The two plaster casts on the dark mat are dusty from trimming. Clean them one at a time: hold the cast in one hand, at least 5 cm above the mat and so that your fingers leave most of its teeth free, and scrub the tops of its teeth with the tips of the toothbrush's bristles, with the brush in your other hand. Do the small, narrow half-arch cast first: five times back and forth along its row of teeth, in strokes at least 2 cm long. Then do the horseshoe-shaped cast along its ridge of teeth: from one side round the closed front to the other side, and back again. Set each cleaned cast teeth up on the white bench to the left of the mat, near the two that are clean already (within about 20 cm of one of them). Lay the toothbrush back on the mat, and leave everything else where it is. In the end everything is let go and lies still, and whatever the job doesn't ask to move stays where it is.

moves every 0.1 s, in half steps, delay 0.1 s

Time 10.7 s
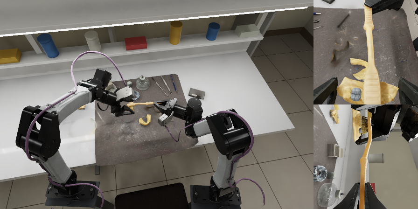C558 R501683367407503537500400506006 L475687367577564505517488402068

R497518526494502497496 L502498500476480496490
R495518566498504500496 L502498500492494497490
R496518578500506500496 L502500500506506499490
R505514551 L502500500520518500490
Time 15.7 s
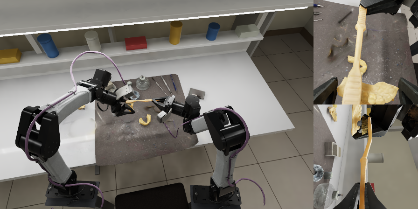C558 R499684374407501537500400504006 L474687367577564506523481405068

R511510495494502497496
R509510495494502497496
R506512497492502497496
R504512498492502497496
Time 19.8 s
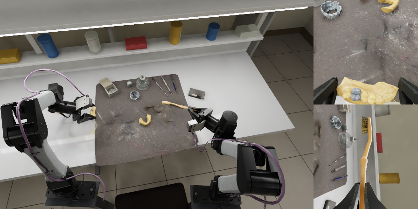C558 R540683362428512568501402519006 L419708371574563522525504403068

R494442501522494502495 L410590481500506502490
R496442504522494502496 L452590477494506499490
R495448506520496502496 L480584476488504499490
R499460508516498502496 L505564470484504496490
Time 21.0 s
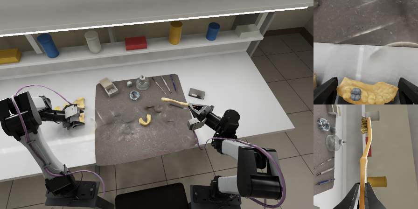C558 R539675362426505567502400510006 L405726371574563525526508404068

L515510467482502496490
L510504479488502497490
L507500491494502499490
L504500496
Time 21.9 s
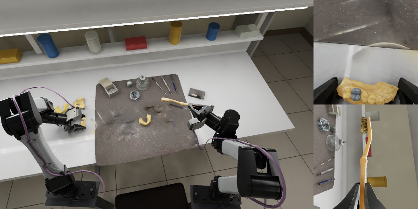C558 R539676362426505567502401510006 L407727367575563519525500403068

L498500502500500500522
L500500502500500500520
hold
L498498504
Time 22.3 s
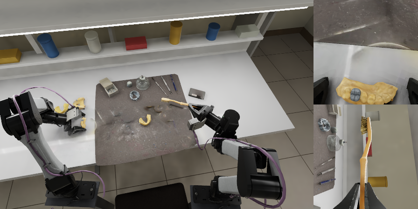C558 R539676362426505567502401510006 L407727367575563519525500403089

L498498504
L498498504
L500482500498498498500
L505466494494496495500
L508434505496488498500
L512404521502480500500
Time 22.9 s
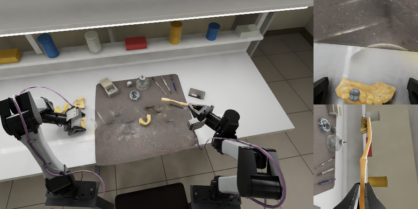C558 R539676362426505567502401510006 L407726366576563518526496403089

L528402539512468501500
L548420545518458502500
L561454534514454497500
L559468536513452495500
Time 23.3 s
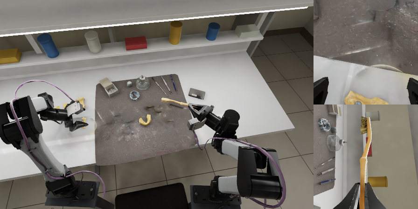C558 R539676362426505567502401510006 L415715368570565530539500408089

L550468541515450495500
L546464545516448498500
L546462545516446500500
L543458547518442500500
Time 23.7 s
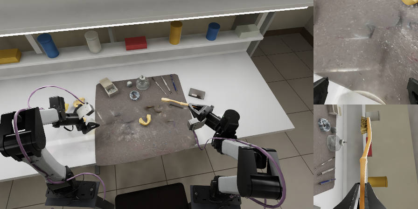C558 R539676362426505567502401510006 L427715366564565541555498417089

L543458549520436498500
L543456549520430498500
L548456545521424496500
L552450544523420494500
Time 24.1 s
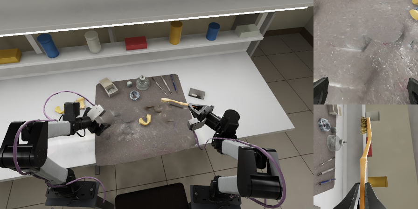C558 R539676362426505567502401510006 L439716365551567553572500431089

L552452538525420493500
L551452533525420493500
L551454531525418493500
L552458525523420490500
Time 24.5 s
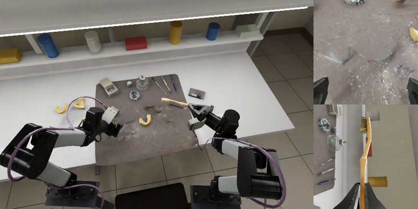C558 R539676362426505567502401510006 L452716364536568564586504448089

L560460526523418490500
L568458525525418491500
L586462525523426488500
L596470522522436486500
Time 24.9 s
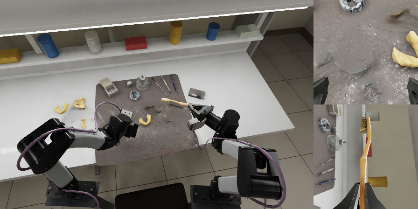C558 R539676362426505567502401510006 L471715363514565575597508475089

L578486528516456484500
L561500532512474483500
L523498527509484487500
L505488525511486489500
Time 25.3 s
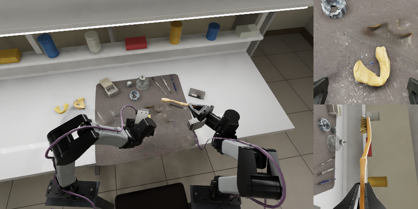C558 R539676362426505567502401510006 L485718364508564577599505486089

L500474520513488489500
L500470522513488487500
L500470520513488489500
L502470520513490489500
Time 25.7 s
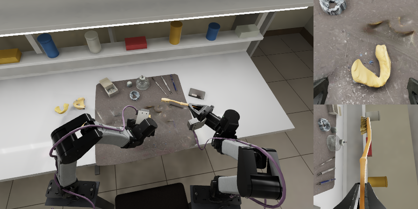C558 R539676362426505567502401510006 L485719364507564577599505487089

L502472520513492489500
L504476517509494491500
L503482512507496493500
L501488506504498496500
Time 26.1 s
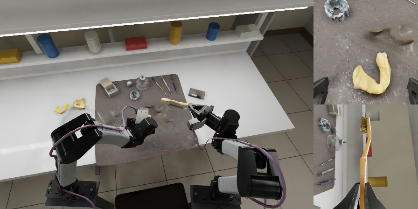C558 R539676362426505567502401510006 L485716366506560580600502491089

L502492502
L500494500
hold
hold
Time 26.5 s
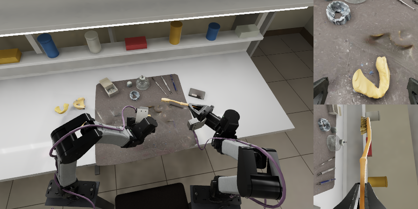C558 R539676362426505567502401510006 L485716367506559581600501491089

L514504516502504496500
L527510533505508492500
L528532539505508492500
L526564537502508498500
L511582513495508506500
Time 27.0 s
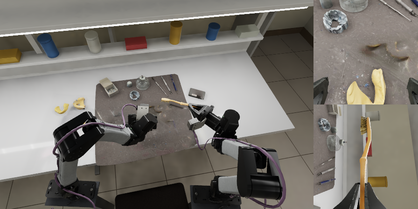C558 R539676362426505567502401510006 L487717373508555583600497492089

L502578498493508509500
L503550494493506507500
L503534494496506504500
L503528492495506506500
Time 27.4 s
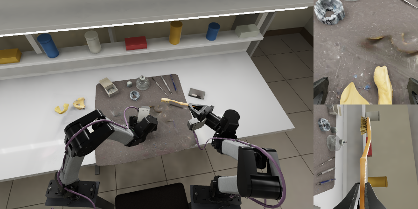C558 R539676362426505567502401510006 L487723373508556582600499492089

L503528492493506505500
L501530492493506505500
L501532492493506505500
L501528492493506505500
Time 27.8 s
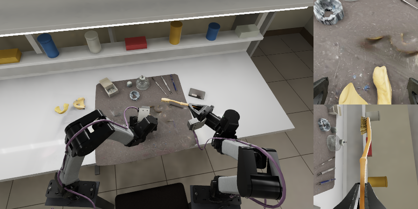C558 R539676362426505567502401510006 L488724373508557582600499491089

L499518494496504504500
L500506496
hold
hold
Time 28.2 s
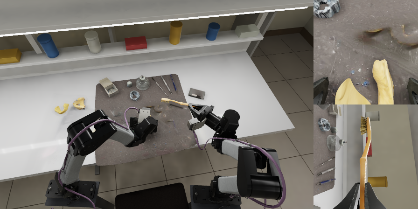C558 R539676362426505567502401510006 L488726373509558581599500489089

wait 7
L498504500
L498506500
L498504500
L500504500
L500504500500500500460
L500502502500500500460
L500502502500500500460
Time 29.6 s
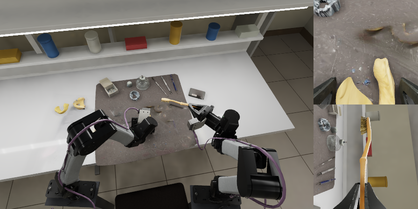C558 R539676362426505567502401510006 L488727372509558581599500489062

L500502500500500500460
L500502500500500500460
L500502500500500500460
R496500504 L500490496496504504490
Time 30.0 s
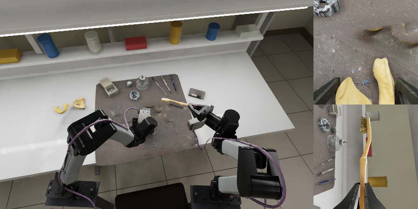C558 R539676362426505567502401510006 L488727372509558581599500489062

R493502507498498502496 L503480488491508507490
R485504512496496502496 L516444482488534501490
R476508516494494503496 L527408477486558497490
R466516521490490503496 L525390470489580487490
R461520526485490505496 L527386473494594479490
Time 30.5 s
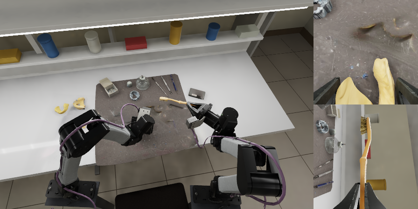C558 R536675364423505564502401510006 L488719370524564573595498470062

R455520532483486504496 L514412463492596481490
R448522533481484504496 L509428455490596483490
R442526534479482504496 L504430446488596483490
R436528532479480504496 L498428441488596481490
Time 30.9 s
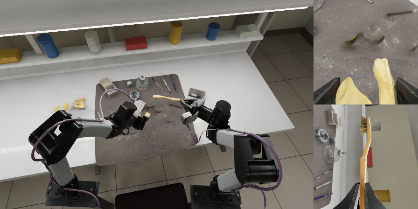C558 R528675370418506557501401513006 L484710368554565553577488437062

R435530529479478504496 L494420439488596479490
R431530525481476504496 L494410443489594475490
R432530517485474505496 L495396453493588473490
R431528511487474505496 L490394457495584473490
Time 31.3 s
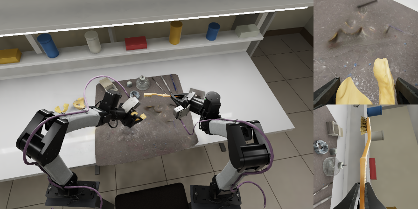C558 R517676376412507547501401516006 L479702366573564524547478415062

R435528503490474503496 L491412467496570478490
R441522502492476503496 L491434475496558483490
R452520499494480503496 L493458485499540490490
R460522500492482501496 L498462502503524492490
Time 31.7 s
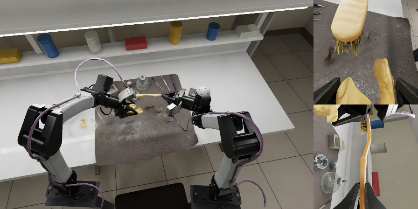C558 R508678378407507537500401517006 L477692368580559504522477405062

R468524499492486501496 L504466498503516492490
R476522500492490501496 L507468495501510492490
R484524496492494501496 L507472489499508492490
R490524495492494501496 L507472489499506492490
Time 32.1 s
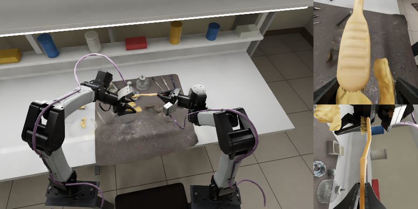C558 R504678379406506533499401517006 L476691369580560502518479404062

R494520495492496501496 L509472491499506490490
R494518495492496501496 L509470491499506490490
R494516495492496501496 L507472493501506492490
R494516495492496501496 L505478494501504494490
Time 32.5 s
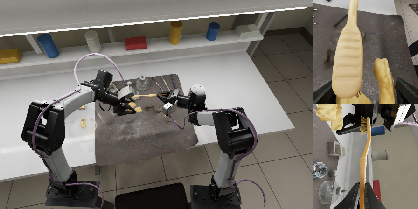C558 R504679379406506533500402518006 L477690368581558500516478404062

R496516496494496499496 L502486496
R496510498 L500492498
R498504498 L500492500
L500494502
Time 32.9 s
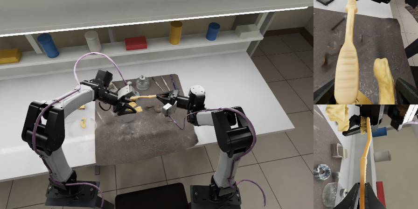C558 R503681378405507531499402520006 L477689368582557499514477404062

L500494502
L500494502
L500494502
L500496502
L500496502
L500496502
hold
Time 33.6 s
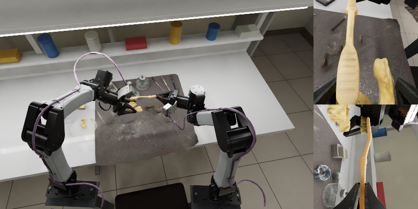C558 R503681378405507531499402521006 L477688368582557499514477404062

hold
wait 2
R504512500498502500496 L500502500512508499490
R506524499494502499496 L500502502524516500490
R508532497492502497496 L500502500528518501490
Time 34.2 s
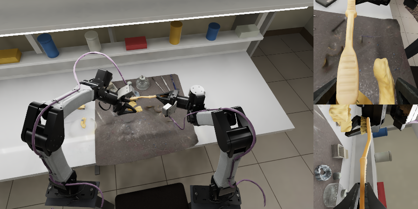C558 R503682378405508531499402521006 L477688368582557499512481403062

R511536495490504497496 L500502500528516501490
R511530493492504497496 L500502500522512500490
R511530493492502497496 L498502500516510500490
R498522500494500499496 L498508498512508501490
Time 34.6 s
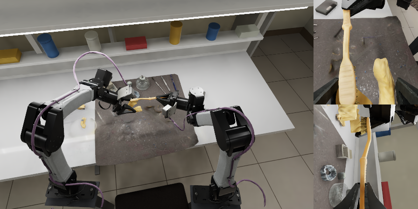C558 R503684378405509531498403524006 L477687368583556500505492400062

R483518504498498500496 L498510498508508501490
R476516504498496500496 L500508496506506501490
R472512501498494500496 L500508496
R471512491496494500496 L505506494
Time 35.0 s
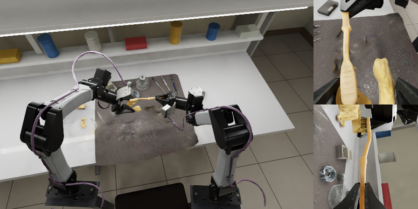C558 R501685379405508529498403523006 L475687369582557502505496400062

R474510483496494500496 L507504493
R479510474494496497496 L509504493498504498490
R483510468494496497496 L507504493496502498490
R487510467494496497496 L507504495494500499490
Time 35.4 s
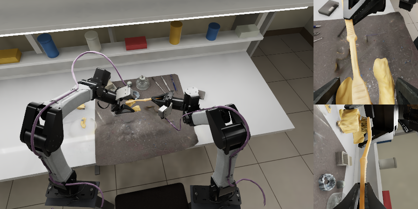C558 R497685377404508525498403523006 L475687369582557501504497400062

R490508461494496497496 L507504495492498499490
R494506459494496497496 L506502497492498497490
R501506456494496497496 L506502499492496497490
R512504459492498497496 L504502502492496497490
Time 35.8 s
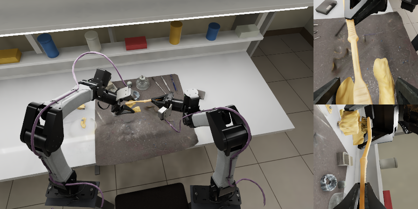C558 R498685374404509527497403523006 L476688368582557500504494400062

R524504462492500497496 L502500504492494499490
R531504469492502497496 L497502508492492499490
R535506473494504497496 L495504508492492501490
R536506480494506499496 L495504508494492501490
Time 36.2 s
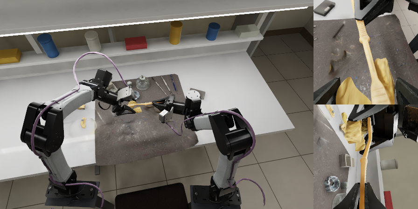C558 R500684370404510527497403525006 L477687367583556499504492400062

R538506484494508499496 L493506507494492501490
R537506488494508499496 L493506509498494502490
R541508490494508499496 L491506507500498502490
R543508492492510499496 L487508509506500503490
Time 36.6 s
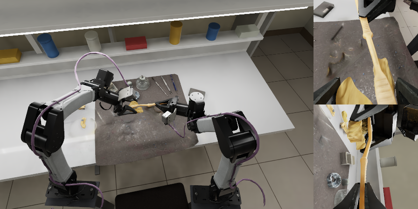C558 R503684369405509529498403524006 L479687367584555498503492400062

R547512495492510497496 L485510511510502505490
R555514498490514497496 L483512512509500507490
R562516498490516497496 L478514514505496509490
R556518506490516497496 L474516515479478510490
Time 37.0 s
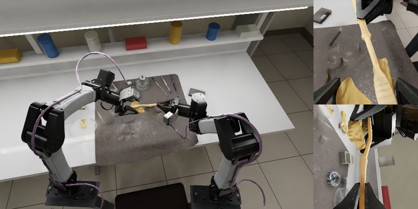C558 R504683368405509529498403524006 L481686366585553496499494400062

R549520513490514497496 L468518519453460511490
R529524515490510497496 L464522520444454512490
R512526515490506497496 L462522520446456513490
R505526511490504497496 L464522520465466512490
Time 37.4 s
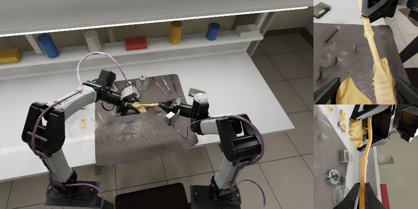C558 R506682368405509531499403523006 L481685365585552496509478403062

R492524503490498497496 L470520517481478512490
R484522494492496497496 L478518514491488509490
R481520494492494497495 L481516512497492510490
R476520496492492497495 L483514510501494508490
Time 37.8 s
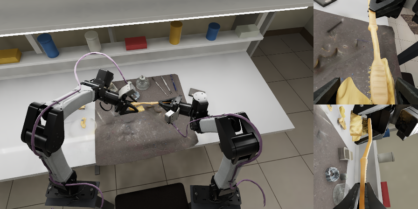C558 R505683370406509532499403524006 L479686367584554498518467407062

R472518495494492497496 L487512509503498508490
R469516493496490500496 L493510507505500507490
R467512491496488500496 L496508504508502505490
R468512495498490500496 L498506504508504503490
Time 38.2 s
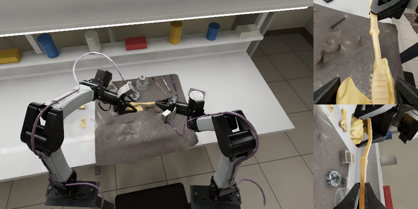C558 R502684371405510529498403525006 L477688368582557500522468408062

R466512495498488500496 L502502502508504501490
R470516499496490500496 L504502500506506499490
R479518508496492500496 L506500499506506499490
R494520519496498500495 L506500499502504498490
